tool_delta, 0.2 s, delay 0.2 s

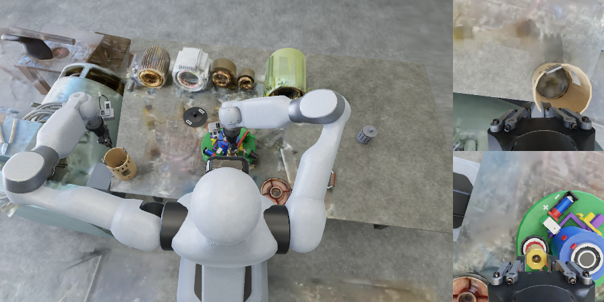R 35 1122 588, 1 100 2, -24 -1 97, 34. L -514 1109 607, 0 100 0, 21 0 -98, 16. Camera 1291, 1 89 46, 100 -1 0

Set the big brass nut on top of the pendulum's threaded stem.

R496501501499499531466 L500500500500500500499
